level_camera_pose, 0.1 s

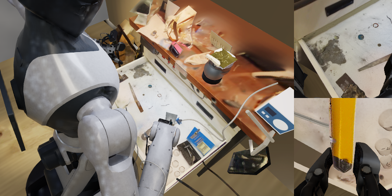R 72 867 295, 2 99 10, 96 1 -28, 32. L -129 738 819, 94 34 -3, -3 0 -100, 120. Camera 933, 0 82 57, 100 0 0
R518717324502599510596501472032 L468684455594534497497500400120

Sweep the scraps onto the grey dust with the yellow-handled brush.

R523716327501600506600499493000 L468684455594534497497500400121
